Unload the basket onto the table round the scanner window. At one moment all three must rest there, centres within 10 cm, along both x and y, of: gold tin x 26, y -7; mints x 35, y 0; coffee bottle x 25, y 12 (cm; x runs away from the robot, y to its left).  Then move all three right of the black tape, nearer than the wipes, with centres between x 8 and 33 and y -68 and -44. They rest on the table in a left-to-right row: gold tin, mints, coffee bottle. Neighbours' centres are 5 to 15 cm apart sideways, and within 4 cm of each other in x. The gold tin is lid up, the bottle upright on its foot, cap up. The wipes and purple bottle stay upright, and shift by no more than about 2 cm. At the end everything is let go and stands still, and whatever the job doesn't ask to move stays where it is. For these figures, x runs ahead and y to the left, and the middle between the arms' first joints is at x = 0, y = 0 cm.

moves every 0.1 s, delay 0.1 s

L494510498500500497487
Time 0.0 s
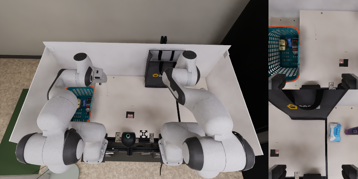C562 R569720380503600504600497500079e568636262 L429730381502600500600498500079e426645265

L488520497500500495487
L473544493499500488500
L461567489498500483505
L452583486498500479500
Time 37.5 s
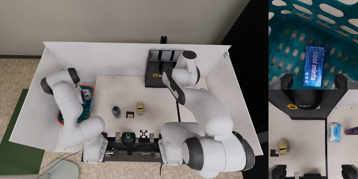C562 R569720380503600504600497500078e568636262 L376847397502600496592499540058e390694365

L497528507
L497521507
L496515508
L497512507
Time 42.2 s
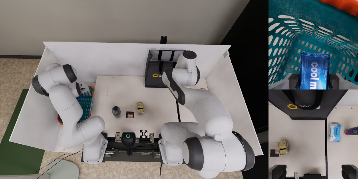C562 R569720380503600504600497500078e568636262 L374818401502600498592499539040e395670353

L533417495
L554439497
L570457500
L588475503
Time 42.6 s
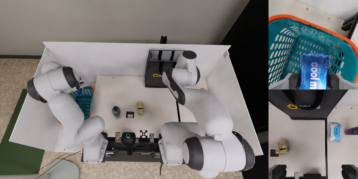C562 R569720380503600504600497500078e568636262 L382791401501600497593500537040e407651336

L598486506501498499500
L602492507
L602495508
L600499508502498500500
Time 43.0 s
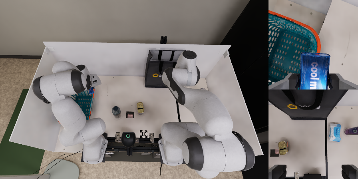C562 R569720380503600504600497500078e568636262 L411786401501600496593500536040e418646331

L598504508
L596512506
L595520505502498500500
L594531504502499499500
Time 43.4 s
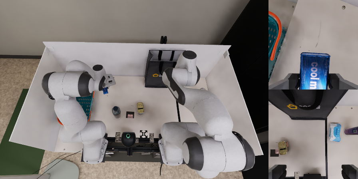C562 R569720380503600504600497500078e568636262 L440787401501600496594501535040e427647333

L595539505
L595545501
L594548496
L584548489
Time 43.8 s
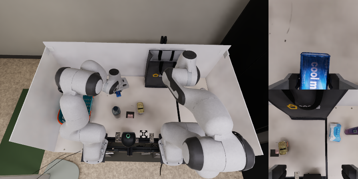C562 R569720380503600504600497500078e568636262 L467794398501600497594501534040e437651339

L576547484
L553552491502498499500
L535558498502498499500
L518554507502498499500
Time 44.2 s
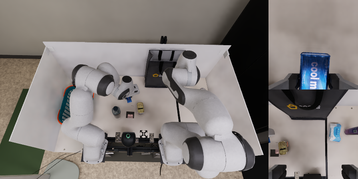C562 R569720380503600504600497500078e568636262 L488805390501600496594500533040e449659346

L509548512502497499500
L506538514502497499500
L507529513503498499500
L508519512503498499500
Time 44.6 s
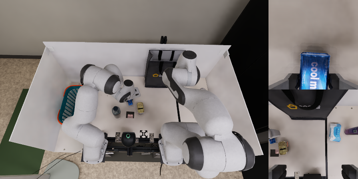C562 R569720380503600504600497500078e568636262 L489816389501600495594501534040e455667352

L509513510503498499500
L509510509503498499500
L508508509503498499500
L508508508503498499500
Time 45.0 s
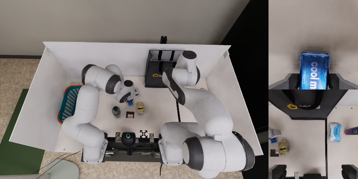C562 R569720380503600504600497500078e568636262 L489818390501600496594500534040e456669354

L508509508503498500500
L507509506
L505507504
L503505503
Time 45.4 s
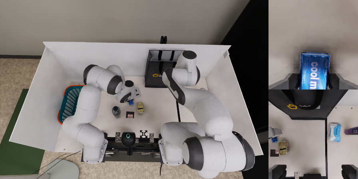C562 R569720380503600504600497500078e568636262 L491820392501600498594500535040e458670354

L500503501
L499503500
L498503500
L498503500
L499503500499500500521
L499503500499500500521
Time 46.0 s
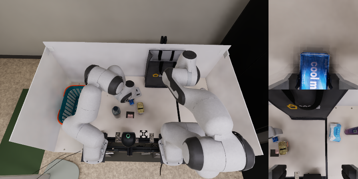C562 R569720380503600504600497500078e568636262 L492820392501600498593499536043e459671354

L498502500500500500515
hold
L499497500
L500496500
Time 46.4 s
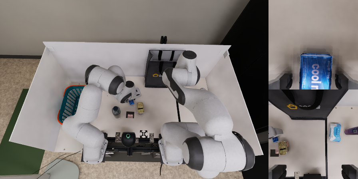C562 R569720380503600504600497500078e568636262 L491822392501600498593500536060e459672355

L500496500
L500496500
R492507505500499500490 L500483499
R485514511500498500490 L500471499
R466531523500496500500 L493446498
R449546533500494501506 L485426495
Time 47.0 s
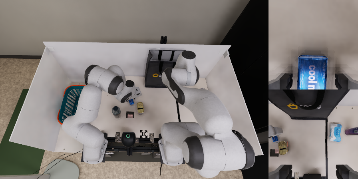C562 R568721381503600504600497501065e568635265 L492819394502600500593498536060e457669353

R437559537499493501500 L461420493
R432567538498493501500 L439421491
R431570536497493501500 L416432488
R431569535497494502500 L404443485497501500500
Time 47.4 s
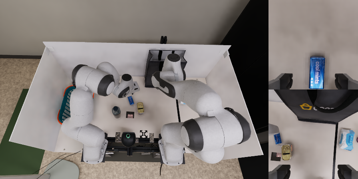C562 R552736389503600504599496510067e567631282 L484800396502600501593498536060e447656344

R431570531498494502500 L400451483497504500500
R432571528498494502500 L401454481496506500500
R433573523498493501500 L404455480496510500500
R433575519498493501500 L407455479496513500500
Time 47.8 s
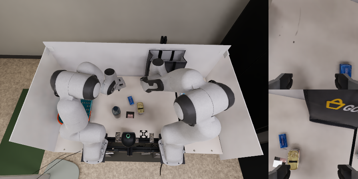C562 R533756394502600503598497518067e562631308 L454786397502600499594499534060e433646330

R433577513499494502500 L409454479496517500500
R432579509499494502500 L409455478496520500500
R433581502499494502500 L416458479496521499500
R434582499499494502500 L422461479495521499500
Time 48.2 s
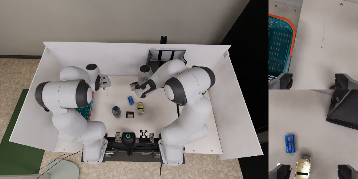C562 R515776395502600501597498526067e555639331 L425774394500600495598501519060e427640315

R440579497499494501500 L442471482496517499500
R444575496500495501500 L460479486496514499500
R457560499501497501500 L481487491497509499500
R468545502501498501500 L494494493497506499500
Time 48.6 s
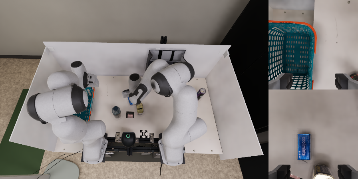C562 R498798390501600499594500533067e543652346 L406766391499600494600501504060e425639306

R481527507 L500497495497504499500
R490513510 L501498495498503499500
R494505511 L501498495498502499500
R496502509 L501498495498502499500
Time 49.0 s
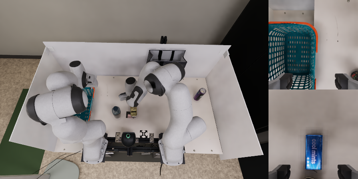C562 R493806390501600498594500535067e537660351 L405765390499600493600501501060e425639305

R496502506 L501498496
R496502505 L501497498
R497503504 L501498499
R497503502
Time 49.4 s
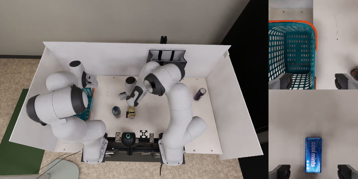C562 R492806391500600499594500534067e536660351 L405765389499600491600501500060e425639305

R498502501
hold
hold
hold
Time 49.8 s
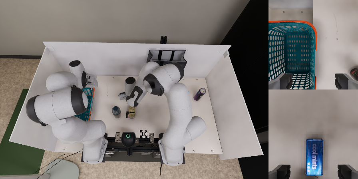C562 R492807391500600500594500534067e536661352 L405764389499600491600501499060e425639304

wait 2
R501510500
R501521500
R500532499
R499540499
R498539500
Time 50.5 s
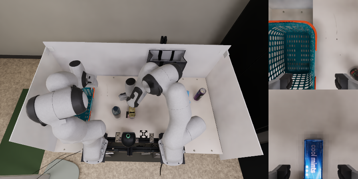C562 R492811391500600500594500534067e534664353 L405764389499600491600501500060e425639304

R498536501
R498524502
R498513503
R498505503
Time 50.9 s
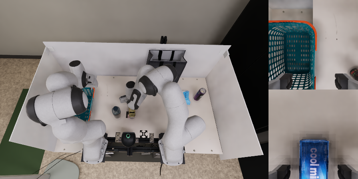C562 R492821391500600500594500534067e530672356 L405764389500600491600500500060e425639304

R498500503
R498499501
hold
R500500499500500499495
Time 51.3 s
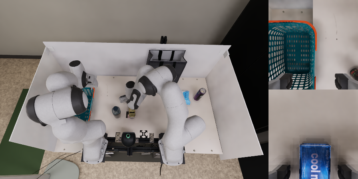C562 R492822392500600500594500534067e530673357 L405764389500600491600500500060e425639304

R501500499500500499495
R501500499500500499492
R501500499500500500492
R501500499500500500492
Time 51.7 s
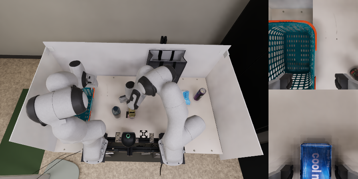C562 R491822392500600501594500534055e529673357 L405764389500600491600500500060e425639304

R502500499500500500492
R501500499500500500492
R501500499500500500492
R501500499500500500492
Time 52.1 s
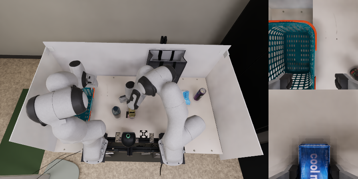C562 R492822392500600501594500534040e529673357 L405764389500600491600500500060e425639304

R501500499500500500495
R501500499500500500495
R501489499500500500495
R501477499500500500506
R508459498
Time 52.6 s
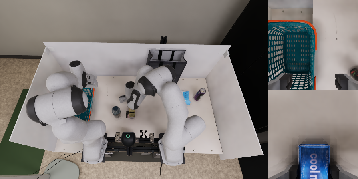C562 R492822392500600501594500534040e530672356 L405764389500600491600500500060e425639304

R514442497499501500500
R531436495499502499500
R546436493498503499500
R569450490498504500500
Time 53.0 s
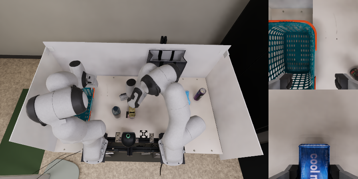C562 R495811393500600502595499532040e534664353 L405764389500600491600500500060e425639304

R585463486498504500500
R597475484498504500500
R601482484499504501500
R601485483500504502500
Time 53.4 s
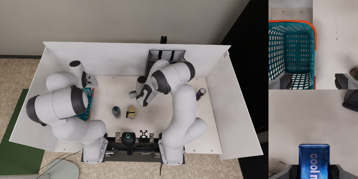C562 R518802391502600500597498525040e547653350 L405764389500600491600500500060e425639304

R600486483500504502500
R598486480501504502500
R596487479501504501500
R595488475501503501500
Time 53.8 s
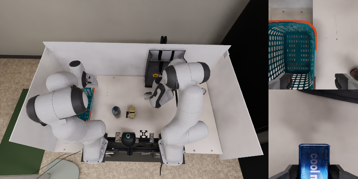C562 R549802387501600499598499518040e561650349 L405764389500600491600500500060e425639304

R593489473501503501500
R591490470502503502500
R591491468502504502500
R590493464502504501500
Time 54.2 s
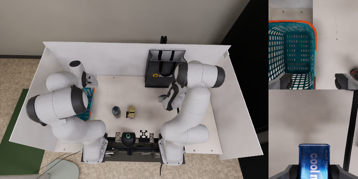C562 R577801379501600498599499512040e576648347 L405764389500600491600500500060e425639304

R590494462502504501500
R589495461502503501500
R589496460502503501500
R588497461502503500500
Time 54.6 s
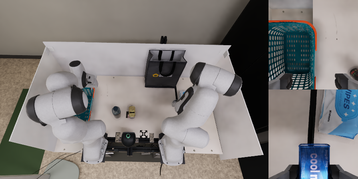C562 R604801368500600498600500505040e593648341 L405764389500600491600500500060e425639304

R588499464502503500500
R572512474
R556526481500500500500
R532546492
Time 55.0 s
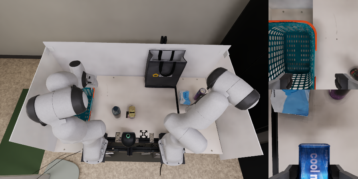C562 R629801355501600501600499498040e608649332 L405764389500600491600500500060e425639304

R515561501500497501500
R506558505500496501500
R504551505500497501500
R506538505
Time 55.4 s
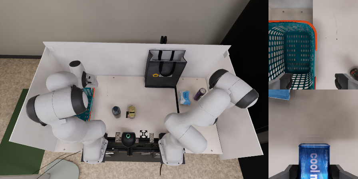C562 R633813353499600500600501499040e616660338 L405764389500600491600500500060e425639304

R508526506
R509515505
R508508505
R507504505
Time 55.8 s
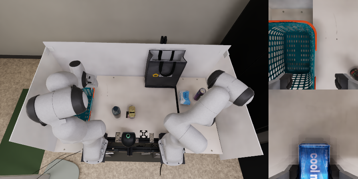C562 R633821353498600500600502500040e619668344 L405764389500600491600500500060e425639304

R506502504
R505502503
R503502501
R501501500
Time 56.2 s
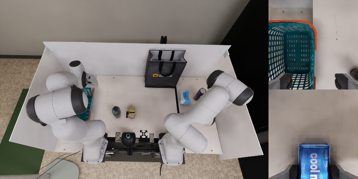C562 R635821355500600500600500499040e619669344 L405764389500600491600500500060e425639304

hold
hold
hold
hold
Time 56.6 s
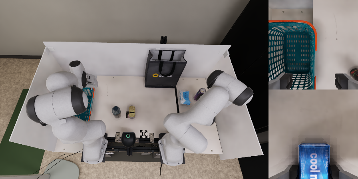C562 R635821355500600500600500500040e619669344 L405764389500600491600500500060e425639304

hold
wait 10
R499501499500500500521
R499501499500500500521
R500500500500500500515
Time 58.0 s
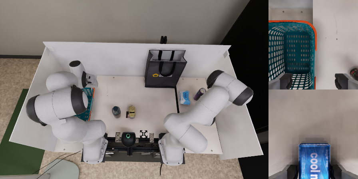C562 R635822354500600500600500500053e620669344 L405764389500600491600500500060e425639304

R502498502
R502498502
R502498502
R502487502
R502476502
R497453504
R492431505
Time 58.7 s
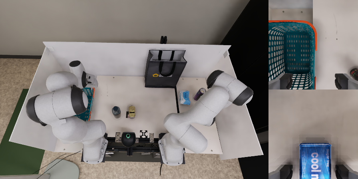C562 R635821355500600501600500500061e619668343 L405764389500600491600500500060e425639304

R473424513499500500512
R457425519499499500512
R437438527499499500509
R422453534
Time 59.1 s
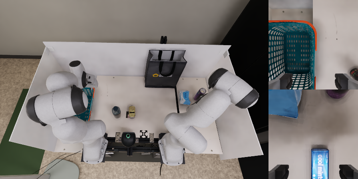C562 R630806361500600502600500501072e612654336 L405764389500600491600500500060e425639304

R414464538
R412470541497502499500
R414472542498503499500
R418472541498503498500
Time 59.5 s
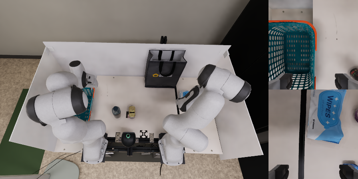C562 R605797375498600502600502503072e596646337 L405764389500600491600500500060e425639304

R421473537498503498500
R423473534498503498500
R424474530499503498500
R425475526499503497500
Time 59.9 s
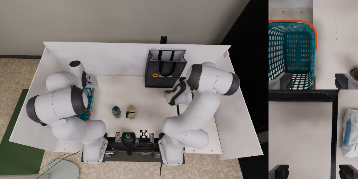C562 R579792387498600501600502502072e583643339 L405764389500600491600500500060e425639304

R425476518499503497500
R424476513499503497500
R424476505499503497500
R424477500499503497500
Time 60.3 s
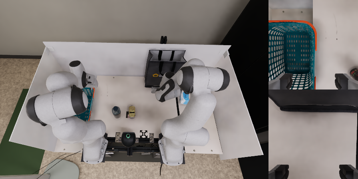C562 R555788393498600501600502502072e572641338 L405764389500600491600500500060e425639304

R424477492499503497500
R424477487499503497500
R424477479500503497500
R425477473500503497500
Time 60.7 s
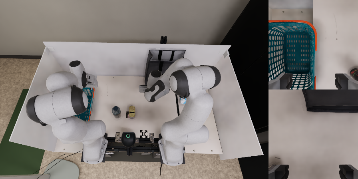C562 R530784391498600500600502502072e563640336 L405764389500600491600500500060e425639304

R425478465500503497500
R425478460500503497500
R425478456501503497500
R425478455501503497500
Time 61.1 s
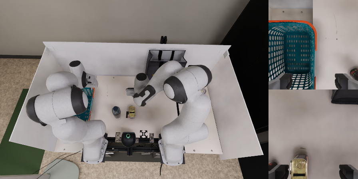C562 R505780381497600499600503502072e555639332 L405764389500600491600500500060e425639304

R425479454501503497500
R425479455501503497500
R431480459501503497500
R435483463501503497500
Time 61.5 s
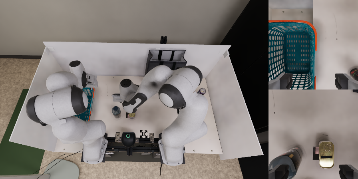C562 R481776366497600499600503503072e547638327 L405764389500600491600500500060e425639304

R452488474501503497500
R465492484500503497500
R482496494500503497500
R493498501501503497500
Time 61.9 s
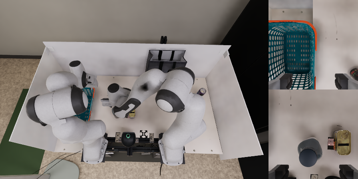C562 R466772356498600499600502502072e542639325 L405764389500600491600500500060e425639304

R499498503501503497500
R501498503501502497500
R502497503502502497500
R502496503502502497500
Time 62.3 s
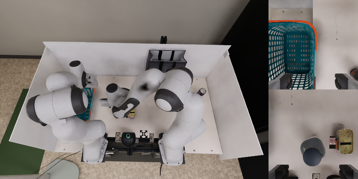C562 R464773356498600499600502501072e541640326 L405764389500600491600500500060e425639304

R501496503502502498500
R501497502
R501497501
R502498500
